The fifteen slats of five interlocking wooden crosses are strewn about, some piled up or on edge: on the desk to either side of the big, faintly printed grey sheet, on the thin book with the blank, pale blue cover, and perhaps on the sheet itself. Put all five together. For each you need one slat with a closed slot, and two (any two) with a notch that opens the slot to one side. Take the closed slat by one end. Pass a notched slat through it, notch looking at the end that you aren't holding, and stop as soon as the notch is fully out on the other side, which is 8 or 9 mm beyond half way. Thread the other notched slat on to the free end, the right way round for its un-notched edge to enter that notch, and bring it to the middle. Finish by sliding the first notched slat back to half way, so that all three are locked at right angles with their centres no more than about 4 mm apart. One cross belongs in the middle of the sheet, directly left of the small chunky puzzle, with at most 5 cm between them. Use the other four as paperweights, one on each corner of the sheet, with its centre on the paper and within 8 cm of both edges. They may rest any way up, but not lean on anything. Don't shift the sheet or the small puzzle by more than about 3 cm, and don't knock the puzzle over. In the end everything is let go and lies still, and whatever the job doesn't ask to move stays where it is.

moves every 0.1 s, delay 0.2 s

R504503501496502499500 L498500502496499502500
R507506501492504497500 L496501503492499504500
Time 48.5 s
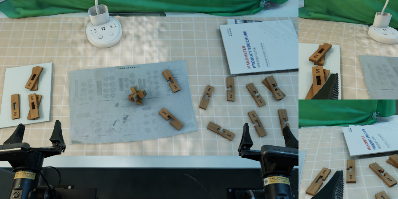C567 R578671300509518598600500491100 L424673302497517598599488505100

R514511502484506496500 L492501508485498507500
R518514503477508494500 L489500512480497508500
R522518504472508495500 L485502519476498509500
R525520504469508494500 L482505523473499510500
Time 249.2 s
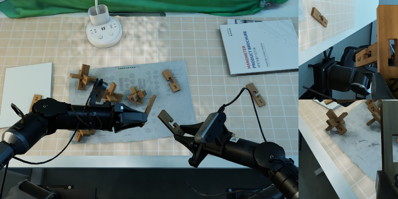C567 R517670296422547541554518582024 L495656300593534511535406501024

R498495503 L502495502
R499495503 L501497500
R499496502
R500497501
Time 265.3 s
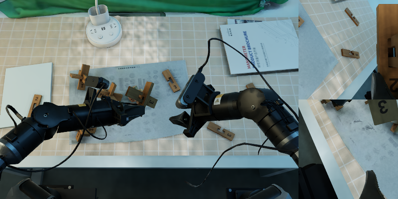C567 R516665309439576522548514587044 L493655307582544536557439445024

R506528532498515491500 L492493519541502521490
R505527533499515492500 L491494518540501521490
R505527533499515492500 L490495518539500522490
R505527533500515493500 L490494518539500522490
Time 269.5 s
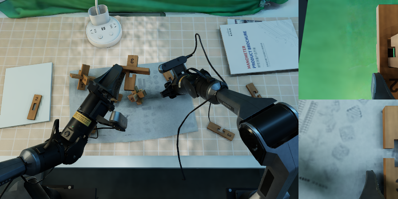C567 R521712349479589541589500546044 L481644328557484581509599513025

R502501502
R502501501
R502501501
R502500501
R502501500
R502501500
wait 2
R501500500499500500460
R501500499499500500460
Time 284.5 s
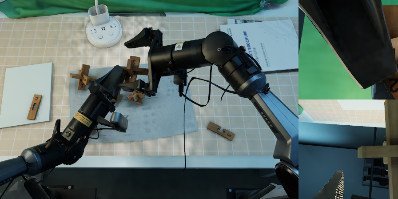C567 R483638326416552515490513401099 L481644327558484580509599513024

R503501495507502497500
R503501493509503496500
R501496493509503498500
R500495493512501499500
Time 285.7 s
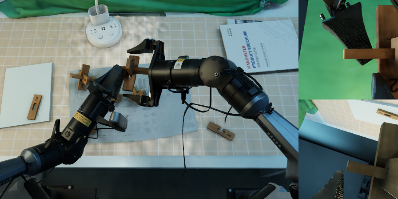C567 R485643324421554530491538408099 L481644327558484580510599513024

R499491505502500502500
R499491507
R499493508
R499494507
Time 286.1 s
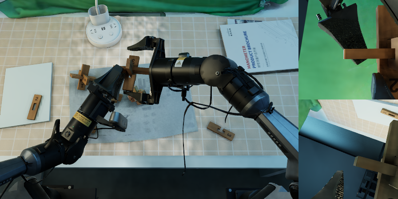C567 R485641325421553530492540409099 L481644328557484580510599513024

R500494508
R500493509
R500493508
R499493507
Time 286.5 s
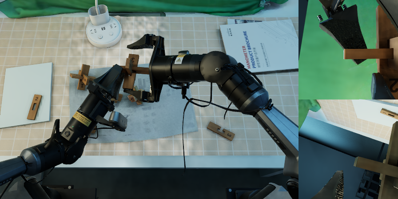C567 R485642327421553529492539408100 L481644328557484580510599513024

R499493505
R499493505
R499493505
R499493505
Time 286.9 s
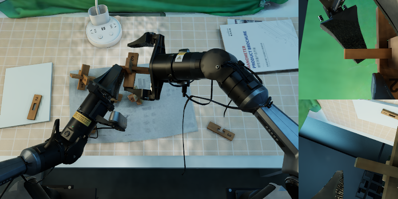C567 R486641327421553529492539408100 L481644328557484580510599513024

R499494504
R499495503
R500496503
R500497502
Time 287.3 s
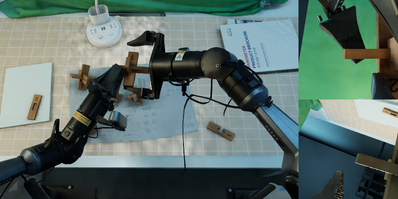C567 R485641328420553530492540409100 L481643328557483581510599513024

R500498502 L501502500
R500498502 L501502500
R500498502 L501502500
R500499502 L501502500
R500499502 L501502499
R500499502
R500499502
R500499502
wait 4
R504498493
R508496484
R518491479
R526486475
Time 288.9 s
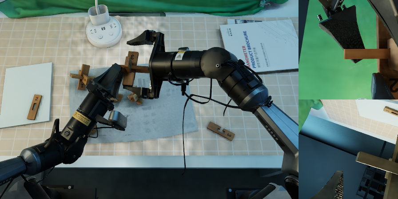C567 R486640328420552531491540409100 L481643328557483580510599513024

R533484475 L499502503499499501490
R537484475499497498500 L500502504
R539498476501493492500 L504503507497500502490
R540512477504490487500 L507504510496501503490
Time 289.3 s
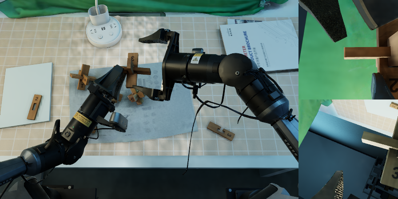C567 R495631325420547537485544411100 L482644327558485580509599513025

R543528481509486481500 L512506515494502505490
R545539485513483477500 L515507519493503506490
R546545488516481475460 L518511524490503508490
R546547490516479474460 L520514526489503510490
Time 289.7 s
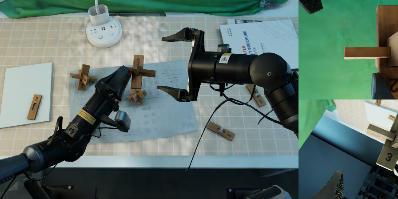C567 R510634324425554538497555417100 L486648329562494578501600506025

R545547490516478474460 L519516528488503512490
R544547490515478474478 L518518529487503513490
R544547489514477475492 L518518530487503513490
R543546488513477475500 L518519530487503513490
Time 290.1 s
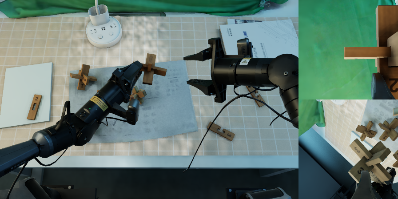C567 R526646327435564540526569432046 L494655336566514574486599494025

R542545487511476476500 L518519529488503514490
R541545487510476477500 L517519529488502514490
R541545487509475477500 L516519528489501514490
R541546488508475478500 L514518528489501515490
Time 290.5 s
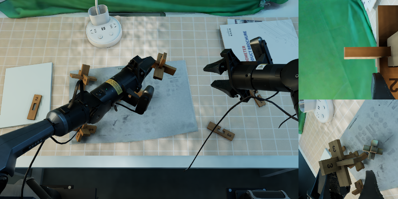C567 R542658329445572543555570454045 L501663344565536566467593482025

R541545489507476479500 L514518527490500515490
R541544491507476479500 L515518527491500516490
R540544491507476479500 L514518527492498516490
R541543490506476479500 L516518525492497516490
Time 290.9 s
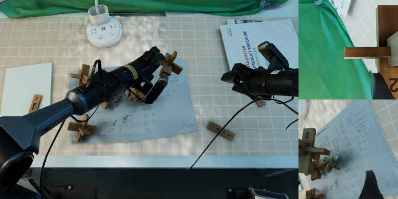C567 R558669331455578543579558477045 L507671352558556559449582473025

R540542488505475479500 L515515521494497515490
R540541487504475480500 L513514519495497514490
R538541485504475480500 L510514517496496512490
R537540484503475481500 L508515515497495510490
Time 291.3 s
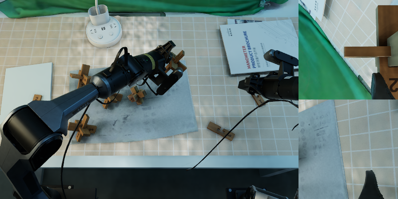C567 R575680332466583545593537502045 L513679358545570555434568467025

R536539485503475481500 L505518513498495508490
R536539487503475481500 L504521512499495507490
R527541490501478484500 L502521510500496504490
R517543493500481487500 L501521508500496502490
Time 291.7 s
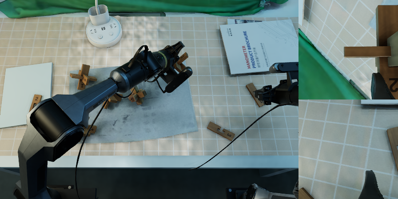C567 R592691332478586546596511525045 L515687361534577554427558463025

R502539496498487494500 L500515506
R492535496497491499500 L501510505
R487523494496495502500 L502503504
R484514492496495504500 L501499504
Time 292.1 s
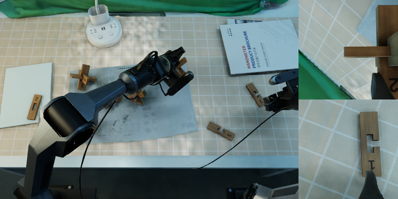C567 R600701333485587547593496537045 L515694362530579554426554461025

R482509490495495505500 L501497504
R481508489495495505500 L501496504
R481507489495495505500 L500496503
R481507489495495505500 L500496503
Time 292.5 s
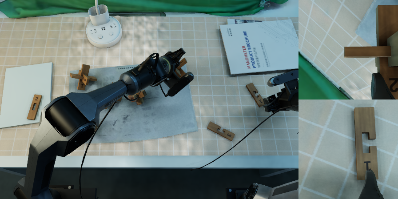C567 R601704334487587547593494537045 L516695362530579554426555461025

R485506490496496504500 L500496503
R489504492497497504500 L500497503
R494502495498498502500 L499497503
R497501498 L499498502
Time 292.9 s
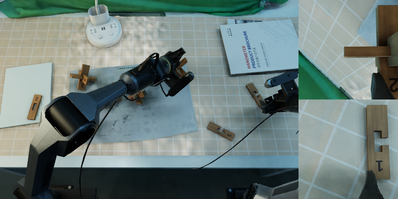C567 R597705332483588544592498540045 L516695362530578554427556461025

L499498502
L499498502
L499498502
L499498501
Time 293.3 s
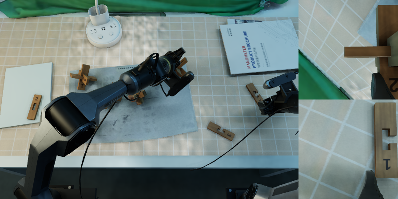C567 R596706332482588543591499541045 L516695362531578555427556461025

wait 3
L501502500
L500505500
L500507500
L500510499
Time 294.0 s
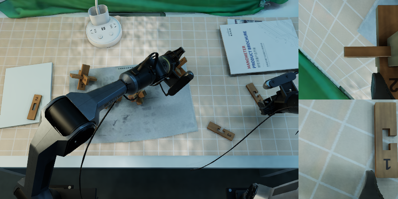C567 R596706332482588543591499541045 L516694363531578555427557461025

L499513499
L498515498
L498516498
L498517498
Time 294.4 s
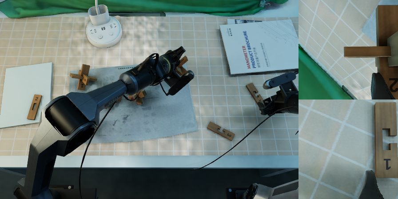C567 R596706331482588543591499541045 L516695363532577556428558462025

L498516498
L498516498
L498516497
L498516497
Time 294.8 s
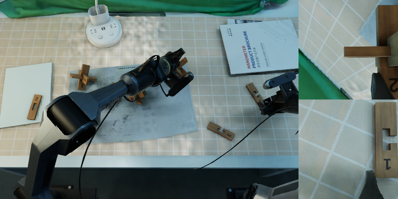C567 R596706331482588543591499541045 L516697364532577556428558462025

L498517497
L498516498
L498516498
L497518497
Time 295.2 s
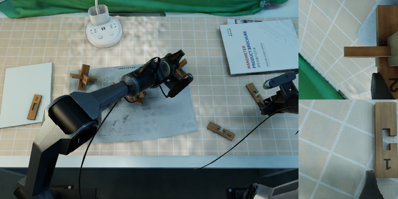C567 R596706331482588543591499541045 L517699364532576556428558462025

L496517496498500502490
L500500500500500500490
hold
L499502499
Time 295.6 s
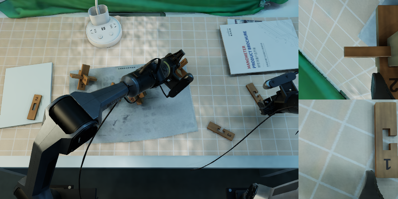C567 R596706331482588543591499541045 L517699364533575557429560463025

L499502500
L499502500500500500520
L499502499500500500520
L499503499499499500516
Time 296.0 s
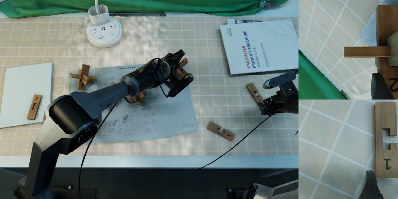C567 R596706331482588543591499541045 L517699364533575557429559463027

L499503499
L499502499
L499502499
L499502499
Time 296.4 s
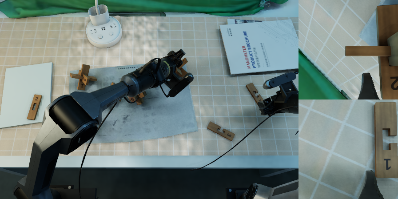C567 R596706331482588543591499541045 L517699364533575557429560463043

L495495496
L491487493
L486474489
L484464487
L475465486497496498500
L467470485494493496500
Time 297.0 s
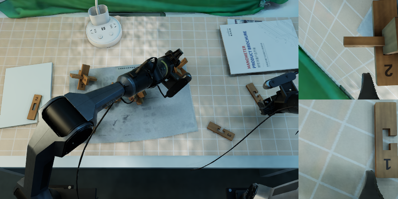C567 R596706331482588543591499541045 L514692362533575557429560462043

L451481481488484492500
L438488479483478488500
L430494478481472486500
L428497477480470484500
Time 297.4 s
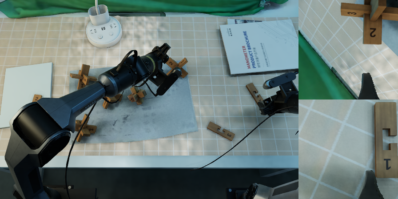C567 R596706331482588543591499541045 L500684356530579554440560446043

L428500476481468483500
L429502475482468483500
L431503473484466483500
L432504471485466483500
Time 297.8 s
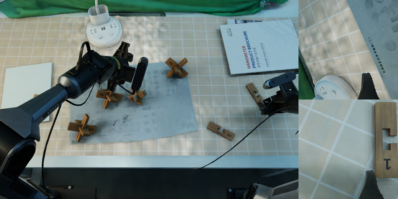C567 R596706331482588543591499541045 L475683350526584547476553419043

L433506468486464482500
L434507466486463482500
L436509466488462482500
L437511465489462483500
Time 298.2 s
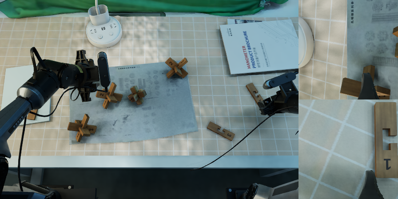C567 R596706331482588543591499541045 L451684340523587543521539410043

L438513466491462484500
L438514466491462485500
L440514466493461486500
L442514467495461486500
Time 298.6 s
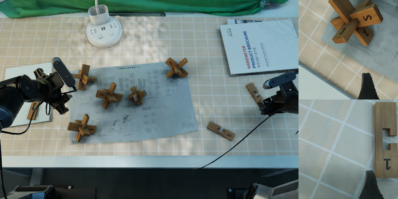C567 R596706331482588543591499541045 L428688330518589543565522427043

L446515469497462487500
L450515471498464488500
L461518480499471491500
L471522487500477493500
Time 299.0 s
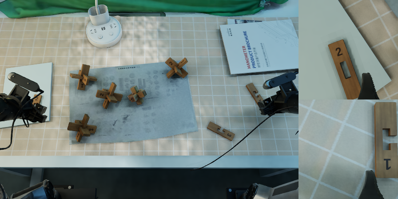C567 R596706331482588543591499541045 L408692320510589544593507464043

L483525497501485495500
L490526502500491497500
L495518503500496499500
L497510502
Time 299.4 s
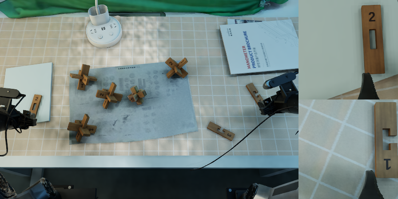C567 R596706331482588543591499541045 L401699317506589546599501485043

L500505501
L501503500
L501503500
L501503500
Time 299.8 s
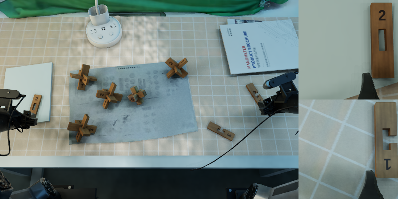C567 R596706331482588543591499541045 L400701318505588546599501486043

L501503500
L501502500
hold
hold
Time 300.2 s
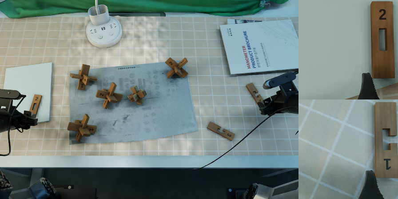C567 R596706331482588543591499541045 L400702318506589546599501486043

hold
R499507502 L501506503
R498512504 L501510506501500500500
R498513505 L501511507
R498511506 L501510507
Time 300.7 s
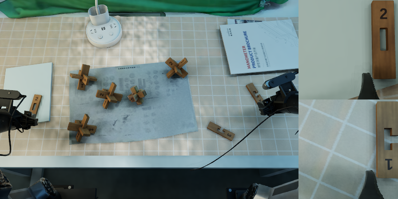C567 R596708332481589542591500542045 L400703318506589546599501487043

R499509505 L502509506
R499508505 L502508506
R499508505 L502507505
R499505503 L501505504
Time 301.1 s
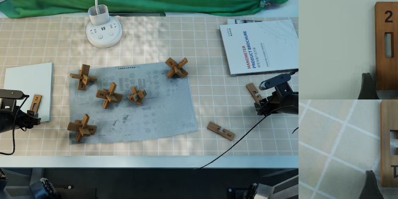C567 R595711333481589542591500542045 L400707320505588547599501487043

R499505503 L502504503
R499505503 L502505503
R499505503 L502504503
R499503502 L501503502
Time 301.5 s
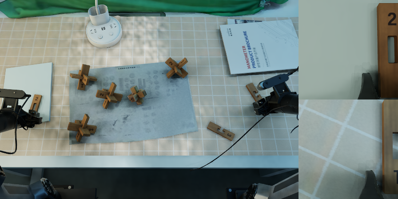C567 R595713334481589542591500542045 L400708321505588547599501487043

R500502502 L501501501
hold
hold
hold
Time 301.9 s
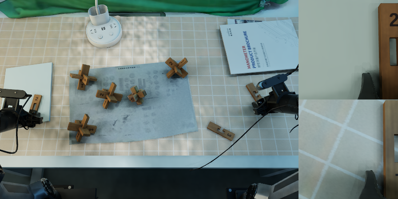C567 R595714334481589542591500542045 L400709322505588547599501487043

hold
R500501500500501500460 L501500501500500499460
R500501500500501500460 L501500501500500499460
R501501500500501500471 L501500500500500500471
R501501499500501500477 L500500500501500500476
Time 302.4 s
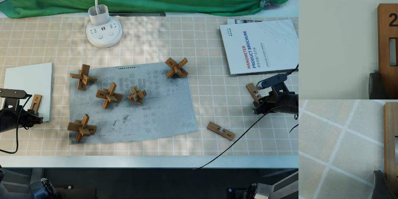C567 R594714335481588543591500541024 L401709322505588547599501487025

R501501499500500500477 L500500500501500500476
R501500499500500500477 L500500500500500500476
hold
hold
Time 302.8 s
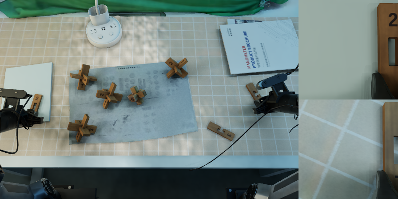C567 R595714335481588543591500541024 L401709322506588547599501486025

hold
hold
R499493500 L501493501501500500490
R498485500 L502486503501500499490
